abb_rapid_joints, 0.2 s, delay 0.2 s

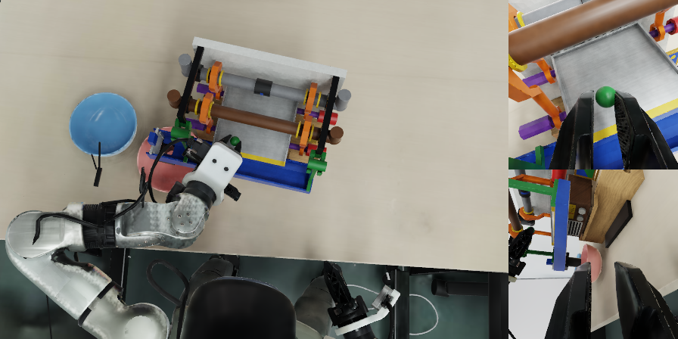R joints 55 -18 -14 -44 93 35 23, 142 -124 102, 87 47 -12, 0 -24 -97, 17. L joints -97 78 -83 -47 -107 14 59, 310 60 206, 88 -29 -37, -39 -90 -22, 15. Camera 77 -5 940, 26 3 -97, 13 -99 0
T_ROB_R: MoveAbsJ [54.8,-17.8,-14.1,-44.4,93.2,35.2,22.9], vmax, fine, tool0;
T_ROB_R: g_MoveTo 17.1;
T_ROB_L: MoveAbsJ [-97.1,78.3,-83.4,-47.0,-107.3,13.5,58.7], vmax, fine, tool0;
T_ROB_L: g_MoveTo 14.6;

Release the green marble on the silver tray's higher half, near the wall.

T_ROB_R: g_MoveTo 17.3;
T_ROB_L: MoveAbsJ [-93.7,69.9,-83.4,-42.4,-108.8,5.2,68.0], vmax, fine, tool0;
T_ROB_L: g_MoveTo 0.0;
